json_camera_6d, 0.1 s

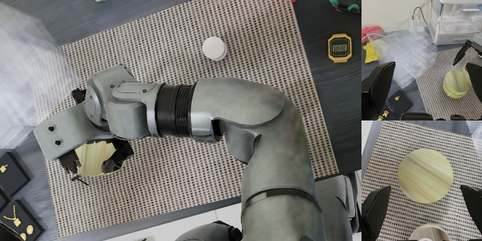R -123 31 774, -27 38 89, -44 -87 24, 81. L -302 121 675, 19 -94 29, 93 7 -36, 82. Camera 771, -33 -7 -94
{"right": {"position": [-0.123, 0.031, 0.774], "rotation": [-0.858, 0.326, -0.396, -0.439, -0.867, 0.237], "gripper": 0.081}, "left": {"position": [-0.302, 0.121, 0.675], "rotation": [-0.314, -0.341, -0.886, 0.931, 0.074, -0.358], "gripper": 0.082}}

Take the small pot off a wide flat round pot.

{"right": {"position": [-0.125, 0.031, 0.772], "rotation": [-0.855, 0.326, -0.403, -0.442, -0.864, 0.239], "gripper": 0.082}, "left": {"position": [-0.302, 0.121, 0.675], "rotation": [-0.313, -0.341, -0.886, 0.931, 0.074, -0.358], "gripper": 0.082}}
